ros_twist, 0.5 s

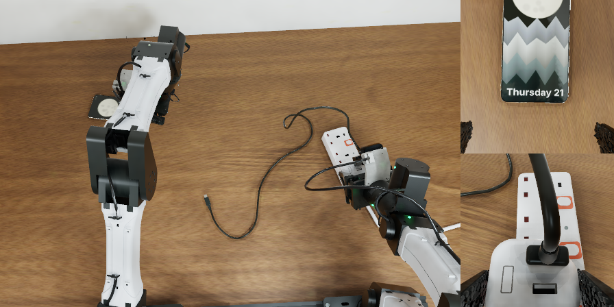R 298 -250 66, 71 18 -68, 23 -97 -2, 56. L 506 228 67, 15 39 -91, 98 -18 8, 85. Camera 10 26 902, 39 1 -92, -4 -100 -3

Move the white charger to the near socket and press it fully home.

right_twist: {linear: {x: 0.003, y: -0.001, z: -0.014}, angular: {x: 0.01, y: 0.07, z: -0.01}}
right_gripper: {position: 0.016}
left_twist: {linear: {x: 0.000, y: 0.000, z: 0.000}, angular: {x: 0.00, y: 0.00, z: 0.00}}
left_gripper: {position: 0.086}
